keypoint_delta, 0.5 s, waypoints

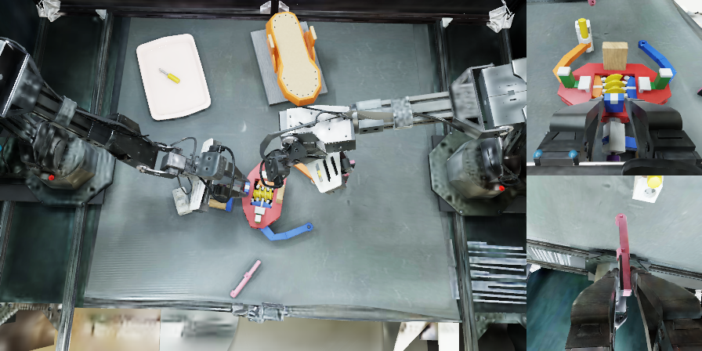R 173 778 245, 55 83 -4, -17 16 97, 9. L -35 872 226, 85 51 -14, -16 0 -99, 21. Camera 937, 1 96 28, 100 -1 0

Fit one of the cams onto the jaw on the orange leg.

R484493511489510521497500505 L500500500504500521497500479
